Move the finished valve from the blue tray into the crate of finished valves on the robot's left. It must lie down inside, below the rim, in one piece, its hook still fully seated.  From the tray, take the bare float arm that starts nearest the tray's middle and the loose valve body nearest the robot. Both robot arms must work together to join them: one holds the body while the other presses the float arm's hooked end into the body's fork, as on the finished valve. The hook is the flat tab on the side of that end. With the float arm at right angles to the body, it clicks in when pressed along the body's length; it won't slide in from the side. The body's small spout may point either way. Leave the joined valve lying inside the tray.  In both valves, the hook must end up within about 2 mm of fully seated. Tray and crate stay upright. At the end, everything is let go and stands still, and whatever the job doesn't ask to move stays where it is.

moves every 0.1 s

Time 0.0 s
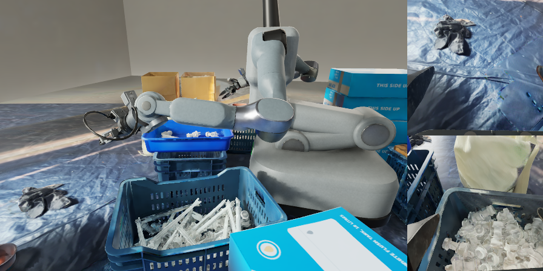C522 R527586648417555488485498599102e660537605 L408586449433557547557501582101e549551403

R498499494501496498500 L508498507498503498500
R496498488503492495500 L517496514496505496500
R490496476506483491500 L531492528492510494500
R487495466507477489500 L543490539489514492500e497455474
R485493462508474489500 L545488544489515492500e491434467
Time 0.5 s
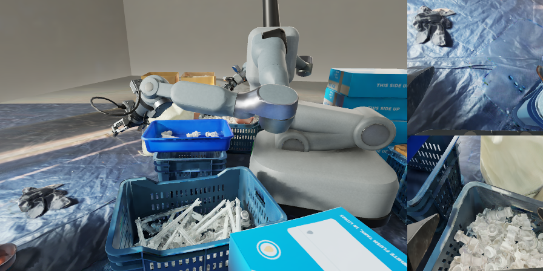C522 R524585638431567473459495591102e655530620 L421582461445568549569503572101e547538396

R486495461507473489500 L545492544489515492500
R485495460507472490500 L546495547490514491500
R486496460507472490500 L545494551491514492500e469420489
R486497458507472492500 L537496543493512494500
R486497457506472493500 L527497535496509495500
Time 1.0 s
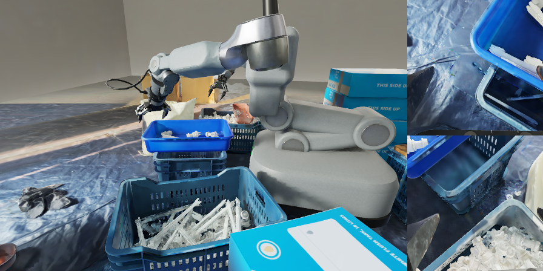C522 R517583617462581455420495559102e633514647 L440577484466580549583502555101e533498391

R487499455506471494500 L527498537495511494500e458412525
R486499456506471495500 L534499550495514492500
R487501456507471496500 L535497559496517491500
R488501457507471497500 L533496560496520490500e447448555
R490502458506472497500 L529497557496522489500e447453565
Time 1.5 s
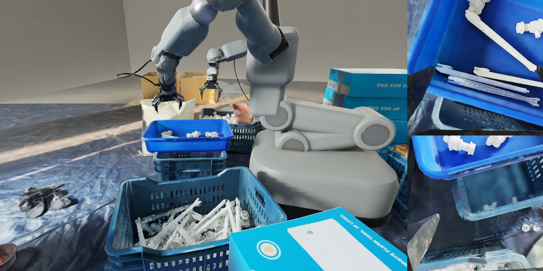C522 R511582595493588452401498510102e597492661 L457575511494587549595490529101e511465410

R490503461506474498500 L525498553495522488500
R493502472505481499500e446482495 L516499538496516491500
R495501482503488499500 L508499526498511495500
R497501492501494499500 L503500511500505497500
R498500498 L499501504e497495510
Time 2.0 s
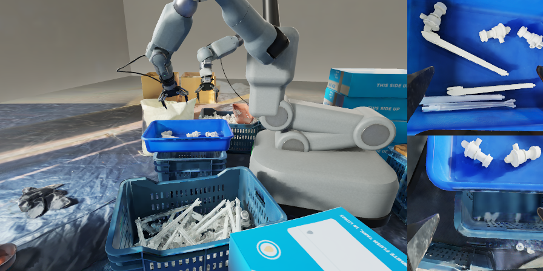C522 R508582585506590457401500485102e574484660 L464575526515588545597479509101e497456431

Le500495506
hold
hold
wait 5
L495507507498503502500
L491514514497506503500
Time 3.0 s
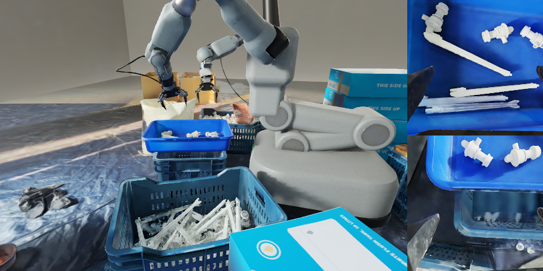C522 R508582585507590457401500485102e574484660 L463576528515589543598481506101e494456437

L483530528494511505481
L475543537492514507481
L473548544492515508460
L471549543492514508468
L472548542491516509464
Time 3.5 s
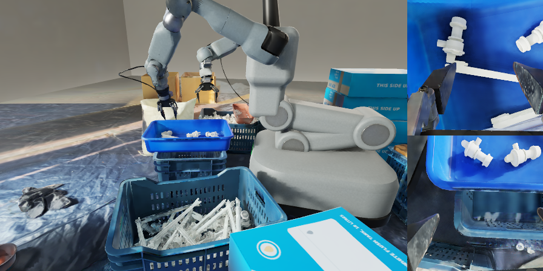C522 R508582585507590457401500485102e574484660 L451597547511596526598494483056e481465468

L473546541490517511479
L481535528493512508489e490535540
L491526515496507504500e492531515
L495514505
L500505503
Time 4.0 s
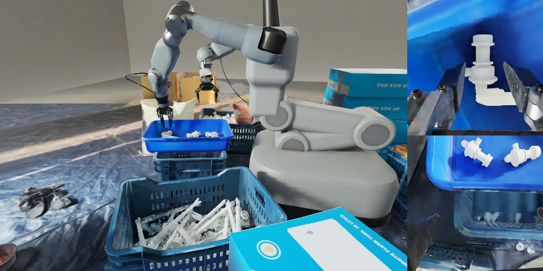C522 R508582585507590457401500485102e574484660 L445610558505598517594501467040e476477485

hold
hold
hold
hold
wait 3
L501506500
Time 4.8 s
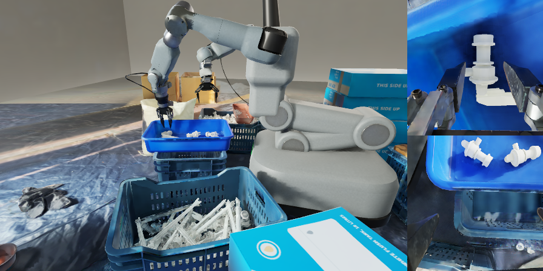C522 R508582585507590457401500485102e574484660 L445611558505599516595501467040e476478485

L501512501
L502520503
L502526504e494527498
L502523503e494527494
L503517504
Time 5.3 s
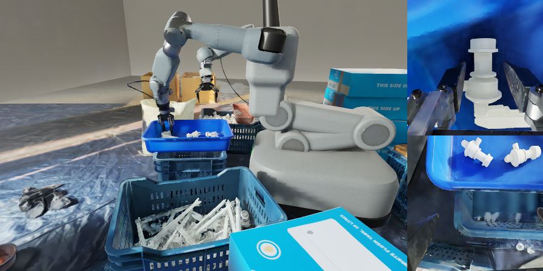C522 R508582585507590457401500485102e574484660 L446621559505599516594501467040e474486485

L500507503500499500460
L499502501500500501460
L499499501500500500471
L500499501500500500483
L500500501500500500483
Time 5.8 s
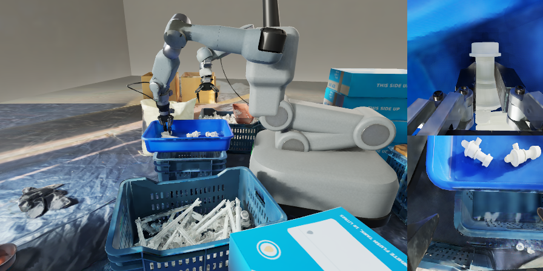C522 R508582585507590457401500485102e574484659 L445622559504599516595501468018e474488485

L501500501500500500483
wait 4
R501502497501499501500 L500490500
R501503494502497501500 L500479500
R503505488503493502500 L499461495500497499490
R502508484504490503500 L499450488500494497490e504472475
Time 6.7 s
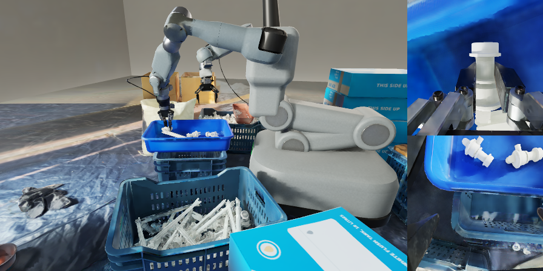C522 R508584582507592461402498479102e570483658 L446612557506599515596499470018e475482481

R503509481504488502500 L499456466498489493490e504474464
R504509481504488502500 L502468447496485490490
R503509482504489503490 L503478435495485490490
R504509482504489503490 L504482434496488492490
R503510482505489502484 L504486432497491494490e514475464
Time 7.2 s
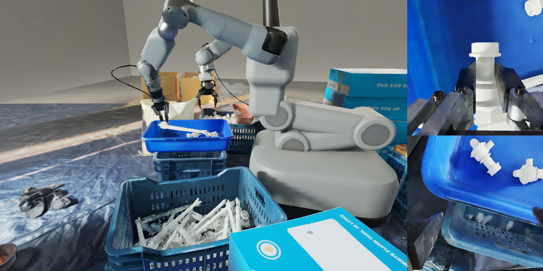C522 R508589574509595470409496459093e557480654 L448598529519598512598482493018e479471461

R503510483505489502489 L505487432498492495490e516474466
R503510483504489503484 L504487430498494497490
R503510484504489503489 L504488431499495498490
R503510484504489502484 L505489432501496499490
R502510485504489502489 L505490433502497500490
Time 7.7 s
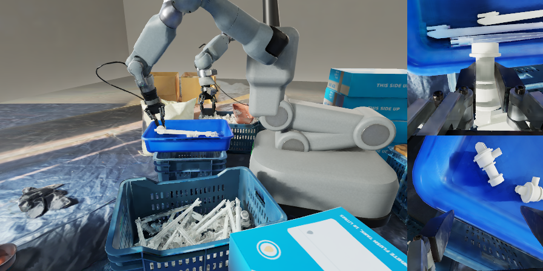C522 R509594566510597480419496442071e544478647 L450592494522597512598478503018e489462440

R502510486504489503484 L505491433502497500490e528490457
R503510486504489503489 L505491433503497501490e531493458
R504510486504489503484 L503491432503496502490
R503510487504489503489 L504492432504496501490
R503510487504489503484 L503493433505495501490
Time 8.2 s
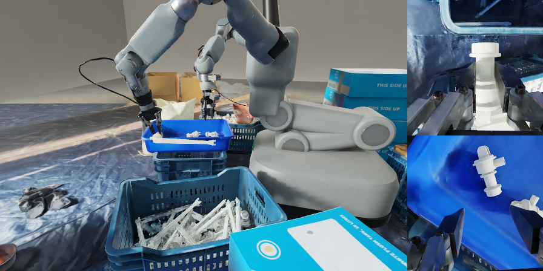C522 R509599561508599488430497428051e533477639 L452589463520596517598479506018e503460420

R502511487504489504489 L501494432505494502490
R503512488504489504493 L501495431505493502490
R505512490504489503500 L501495431505492502490e536520465
R505514491504489502500 L500496433504491502490e531521471
R504515492504490502500 L499496436505491502490
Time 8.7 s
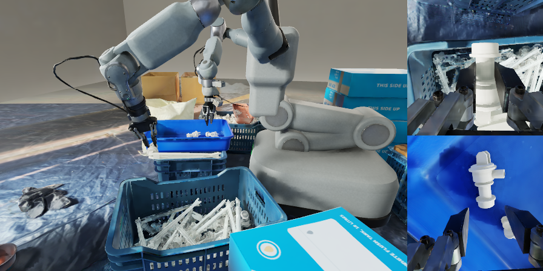C522 R510605555502600497448499415041e522478628 L453586426515595529596480517018e520469402

R502513495503493502500 L499496452503494501490
R501510498502496501500 L499498466502495501490
R500505501 L498498485
R499502501 L499501494e499497502
L500500500e497495503
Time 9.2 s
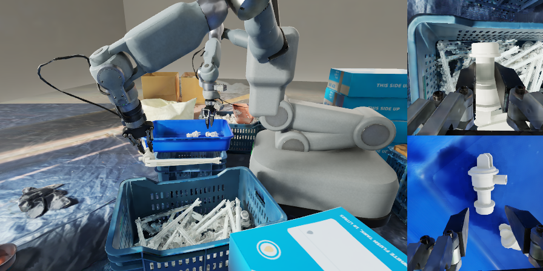C522 R510608554501600500452501412041e519479624 L453585415512594532596480522018e523472399

L501501498
hold
hold
hold
R502506499 L501511497
R503512499 L501521495500500499490
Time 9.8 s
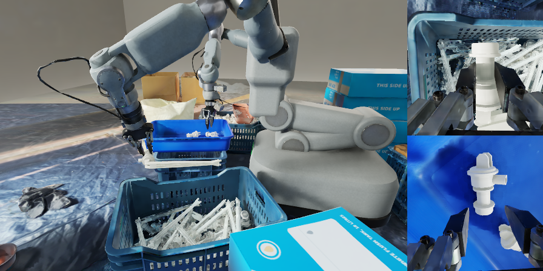C522 R510610554501600500452500412041e518480624 L453588414512594532596480521018e522473399

R504522499 L503541492
R503528499 L503554489500500498490
R503525500 L508562488e476527506
R502518501e497520501 L509563487
R500509501501501500460e500515504 L513564486499499500490
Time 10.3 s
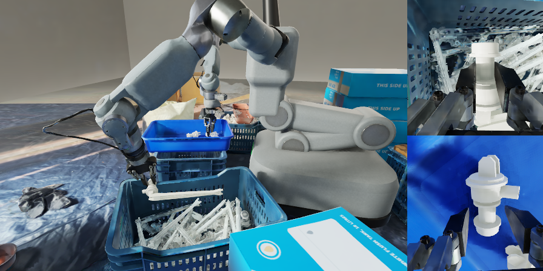C522 R511620554501600501453501412035e515488622 L454615410513594533596479521018e511486402

R501503500500501500460 L515564486
R499499499500501501471 L517562487
R500499500500501500483 L515560486499500500490
R501499499500500500483 L512551488
R501499499500500500483 L511542490
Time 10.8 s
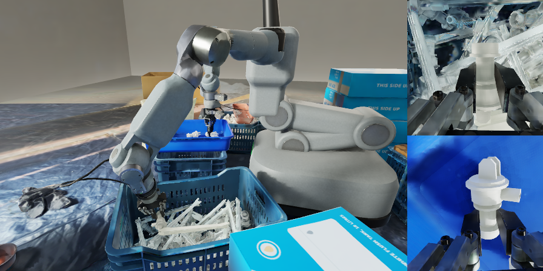C522 R511621554501600501452501412018e515490623 L460644405511594533596481522018e502501408

Re503506505 L504529494
Re503507506 L503520496
L501511498499500499523
L500506499500500500523
L499502500500500500519
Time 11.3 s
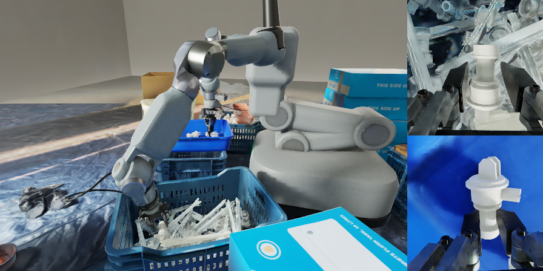C522 R511621553501600501452501413018e516491624 L461651403512594532595480522036e499509411

L500501500500500500506e496500504
hold
hold
hold
hold
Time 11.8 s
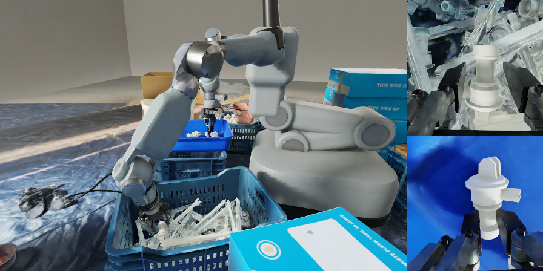C522 R511620553501600501452501413018e516492624 L461651404512594532595480522039e498509412

hold
hold
hold
hold
hold
R500498500 L498489497
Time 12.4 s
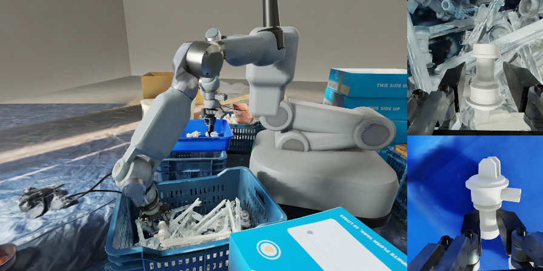C522 R511621553501600501452501413018e516492624 L461651403512594532595480522039e498509412

R500495500 L497479493
R499491500 L498468495498494498500
R499489500 L500463501495489497500
R499486500 L499461515495486496500
R500484500 L501463525495485494500
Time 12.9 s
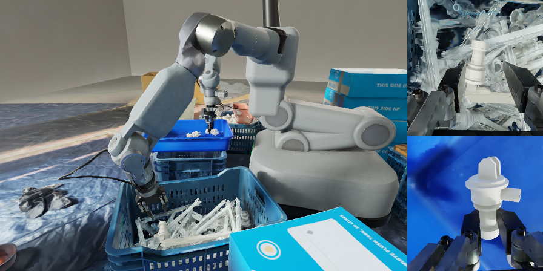C522 R511616554501600501451501413018e517489625 L460634403512596526589478539039e505492406

R495482500499504499490 L502464532495485494500
R491481500499509498490 L503464536494485494500
R479484502500512498490 L504463544495485495500
R471487503501514497490 L504461551495486496500
R467490503501515497490 L505461557496488498500
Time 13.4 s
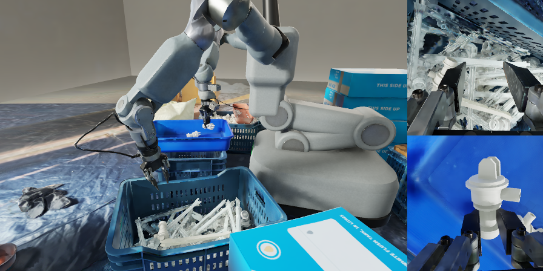C522 R505608554507600500436505423018e519486627 L461616421514597518572477566039e513476403

R465492502501515497490 L506462560497490500500
R466495501501515497490 L508466561499492501500e510472505
R465496501500515497490 L508469560500494502500e506472509
R467497500500515497490 L511474557500494504500
R467498500500515497490 L512476559501494505500
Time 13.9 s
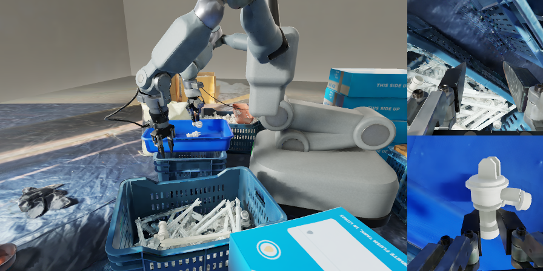C522 R490605554514599499419510442018e517489624 L463600450505598518560482578039e518464405

R468499499499515496490 L514479560501495506494e501475513
R468500500499515497490 L513481559501495507494e498476516
R468501500500515497490 L515486560502494507493
R470501499500515497490 L515489561503493507500
R469502499499516498490 L517494561503491507495e482486523
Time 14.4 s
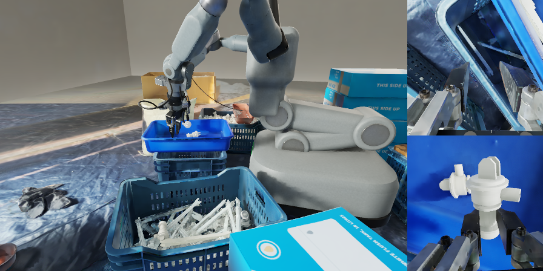C522 R476605553519598493407516465018e513493620 L467592479488597521549487586032e516456412

R470503500499516498490 L519499560502488508500e473490529
R471503500500515497490 L521506551500488506500
R472503499500515497490 L523510546500488504500
R471503499500515498490 L519513538499486503500
R472504500500516498490 L519515534499486502500e457526533
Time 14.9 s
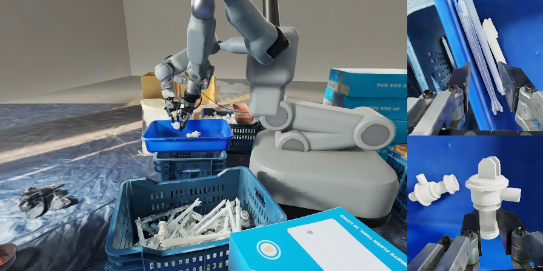C522 R464606553521597488403520489018e510498615 L472594500472595516526492596029e500455427

R473504500500515498490e492502483 L517520530498484501500e455537535
R474504500500514498490e492500482 L516524529497482500500
R479502504501510500490 L513531525496482500500
R486501503501507500490 L509536520495481501500e463561542
R494502501500503500490 L507533512497486500500e476559521
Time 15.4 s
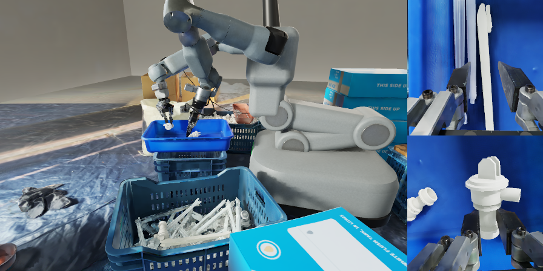C522 R454608552521596483403523509018e507500609 L478608511466594496490500600029e479477449

R497501499 L505528509500492499500
Re498494496 L501515503500496499500
Re498494496 L501506501e498510500
R498499503 L500501501e500506497
R498499502
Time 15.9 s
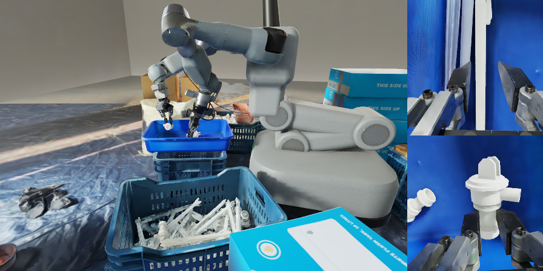C522 R453608552521596483403523509018e507499608 L478613512467594494485501599029e476486451

hold
hold
hold
hold
hold
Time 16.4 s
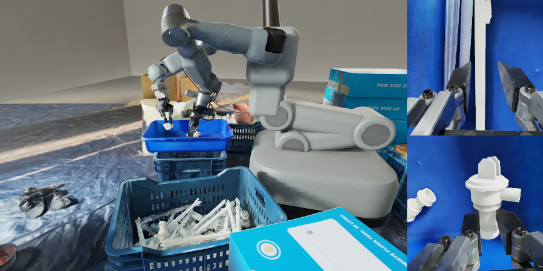C522 R453608552521596483403523509018e507499608 L479613512467594494485501599029e476487451

hold
L499505501
L498510502
L498517501e498526495
L499521499e499533491
L492519498
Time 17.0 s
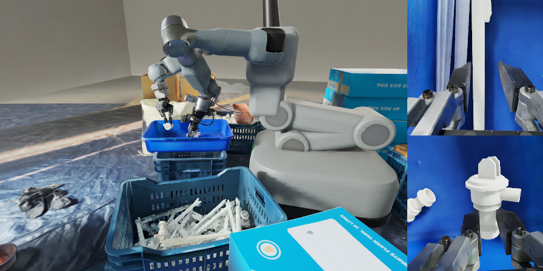C522 R453608552521596483403523509018e507499608 L477619513466594495485500599029e476495449

L481512499
L474505499e505515484
L476503498e506518481
L488502499500499500471
L496500500500500501471
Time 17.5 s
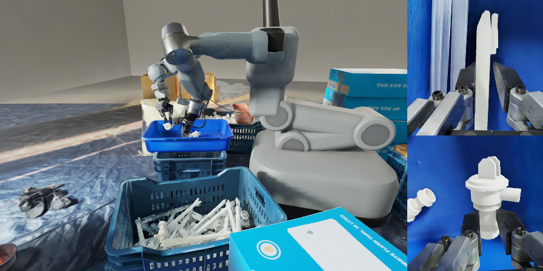C522 R453608552521596483403523509018e507499608 L468622512467594494485501599016e478501444

L500500500500500500482
L501500500500500500488
L501500500500500500488
L501500500500500500488
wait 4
L500492500
L500485500
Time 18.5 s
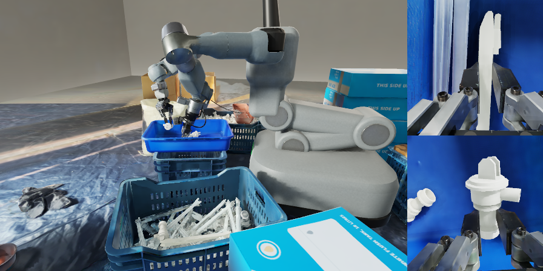C522 R453608552521596483403523509018e507499608 L469621512467594494485501599013e477500445

L490473510496506505490
L482467518491512510490e492486527
L474467533487518514490e487483551
L471471541485520515490
L476481536489516513490
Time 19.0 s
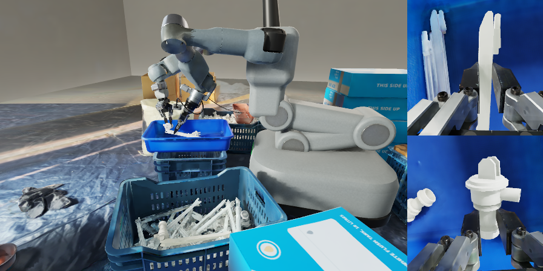C522 R453608552521596483403523509018e507499608 L458606525446584488508519598013e473492463

L485492523493510508490
L494499508496504503490e500490523
L496498503e501490512
L496497500
L498499501
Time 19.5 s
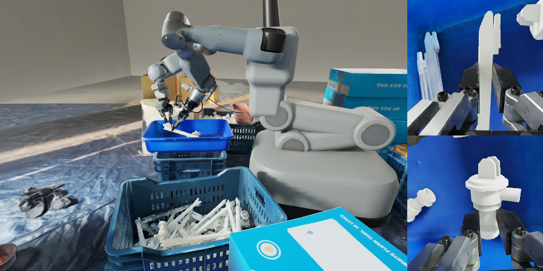C522 R453608552521596483403523509018e507499608 L456605529442580488513524596013e473489473

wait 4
L499499501501500501490
L498499502
L498499502502500500490
L498498503
L499499505e501496504
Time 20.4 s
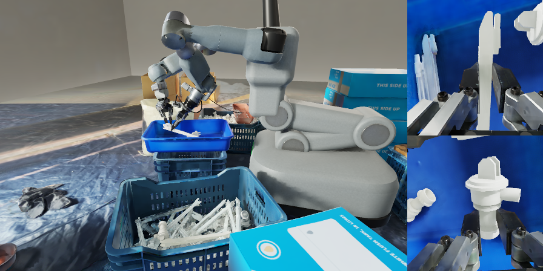C522 R453608552521596483403523509018e507499608 L455605530442580489512522597013e473489473

L500501509e500497510
L500502511
L501503511
L502503511
L502502510
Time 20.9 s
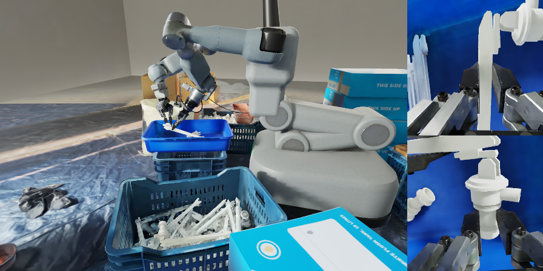C522 R453608553521596483403523510018e507499608 L456606534441580488512523597013e473489478

L501501508
R501500498 L501501506
R501500498 L501500505
R501500498 L502500505
R501500498 L502500505
R501500498 L501500504
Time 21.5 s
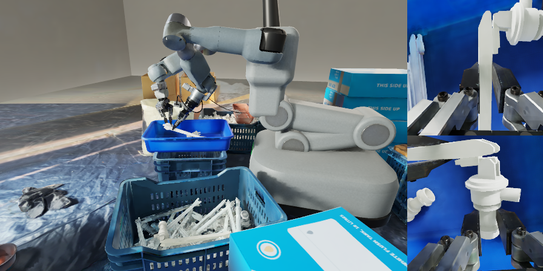C522 R453608552521596483403523510018e507499608 L456606535441580489512523597013e473490479

hold
hold
R500500499500500500523 L500499500
R500500499500500500523 L499499498
R498487502500500500519 L499503498501501499490
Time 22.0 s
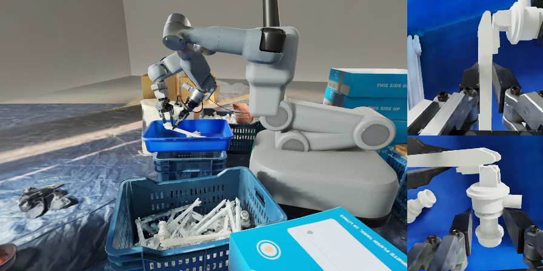C522 R453607552521596482403523509036e507498608 L456606536441581491513521597013e473490478

R494474506501500500506 L499508495
R489453510 L500516495501500494490
R487441511 L501523495502500489490
R487451510e504464497 L499524492502499488490
R490467508e503472495 L500523494502499489490e500523473
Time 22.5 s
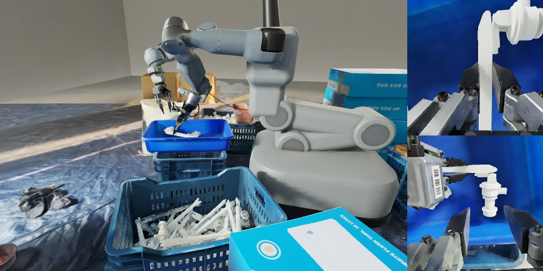C522 R450587553522596481403524509039e508486608 L457613538452587496518514597013e473493472

R495486510 L500519493500499493490e500523480
R496495507 L500515493500498496490
R498500505 L501508495
R498500505 L499504493
R499500505 L500503493
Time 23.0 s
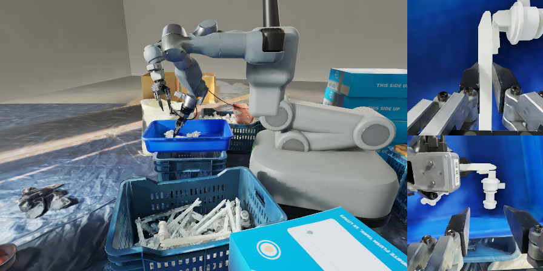C522 R450583554521596482403523509039e508483607 L457619538457590498518511598013e473500467

R499500505 L500502493
R498500504 L500502493
R499500503 L500502493
L500502494
L500501496
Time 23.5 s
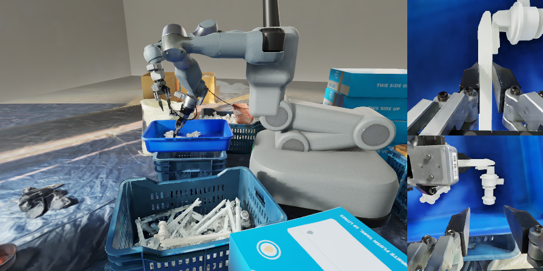C522 R449583555521596483403523510039e508483607 L457619536458591497518512598013e473500466

L500501498
hold
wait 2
L501500500500500500516
L501499500500500500516
L503494500500500500513
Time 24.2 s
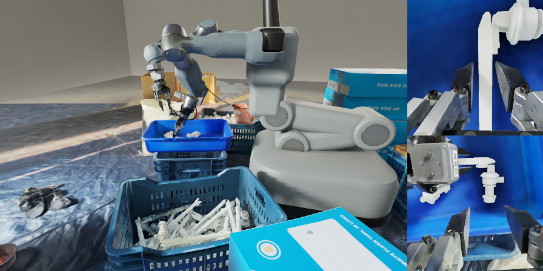C522 R449583555521596483403523510039e508483607 L457619536458591496517513598025e473499466

L505489501
L506479502
L507473503
L508462504
L508455504e503482488
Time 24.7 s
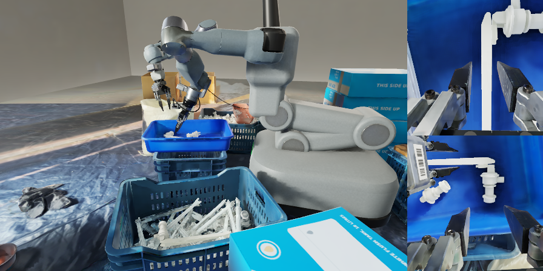C522 R449583555521596483403523510039e508483607 L461607535458591495517513598027e473494464

L504462504e503486489
L503474504
L502487502
L500494502
hold
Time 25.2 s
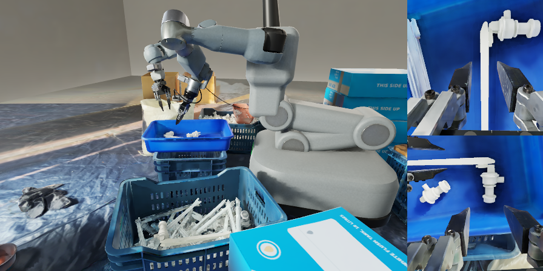C522 R449583555521596483403523510039e508483607 L462598536458591496517512598027e474490462

hold
hold
hold
hold
hold
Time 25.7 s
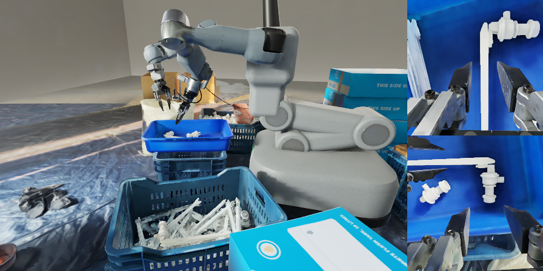C522 R449583555521596483403523510039e508483607 L462598536458591496517512598027e474489461

hold
hold
hold
hold
hold
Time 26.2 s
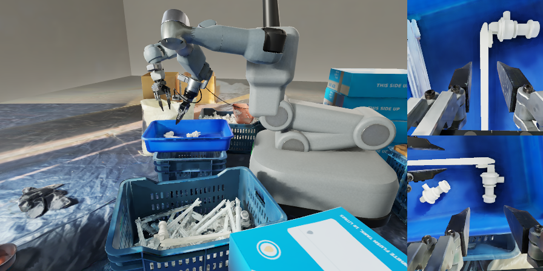C522 R449583555521596483403523510039e508483607 L462598536458591496517512598027e474489461

done
